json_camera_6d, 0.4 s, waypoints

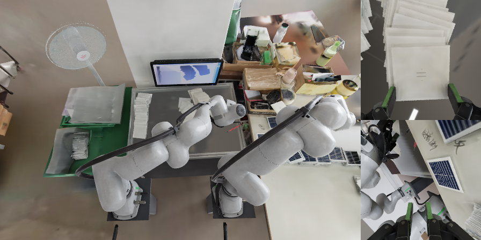R 597 77 1160, -87 25 42, 45 73 51, 25. L 261 -29 1411, -23 7 97, 84 -49 23, 89. Camera 1246, -1 -46 -89
{"right": {"position": [0.597, 0.077, 1.160], "rotation": [0.178, -0.639, 0.749, 0.455, 0.728, 0.513], "gripper": 0.025}, "left": {"position": [0.261, -0.029, 1.411], "rotation": [-0.495, -0.867, -0.051, 0.839, -0.493, 0.231], "gripper": 0.089}}

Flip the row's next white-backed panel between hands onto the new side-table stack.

{"right": {"position": [0.596, 0.076, 1.160], "rotation": [0.419, -0.047, 0.907, 0.250, 0.966, -0.065], "gripper": 0.025}, "left": {"position": [0.265, -0.034, 1.380], "rotation": [-0.493, -0.869, -0.049, 0.841, -0.490, 0.230], "gripper": 0.079}}
